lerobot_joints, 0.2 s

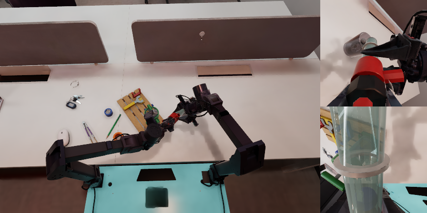R joints 17 82 70 -55 -37 71, 275 -112 165, 8 66 -75, -70 -49 -51, 35. L joints -70 83 57 -1 -28 -71, 223 -73 199, 68 -58 -44, -4 -63 78, 42. Camera -112 -27 968, 48 0 -88, -3 -100 -1
{"right_j1.pos": 16.7, "right_j2.pos": 82.1, "right_j3.pos": 69.7, "right_j4.pos": -54.8, "right_j5.pos": -37.0, "right_j6.pos": 70.7, "right_grip.pos": 40, "left_j1.pos": -70.2, "left_j2.pos": 83.1, "left_j3.pos": 56.7, "left_j4.pos": -0.6, "left_j5.pos": -27.9, "left_j6.pos": -70.6, "left_grip.pos": 47}

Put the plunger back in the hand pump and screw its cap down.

{"right_j1.pos": 16.8, "right_j2.pos": 82.1, "right_j3.pos": 69.7, "right_j4.pos": -54.8, "right_j5.pos": -36.8, "right_j6.pos": 70.7, "right_grip.pos": 0, "left_j1.pos": -70.8, "left_j2.pos": 83.3, "left_j3.pos": 57.1, "left_j4.pos": -0.5, "left_j5.pos": -29.1, "left_j6.pos": -40.4, "left_grip.pos": 0}
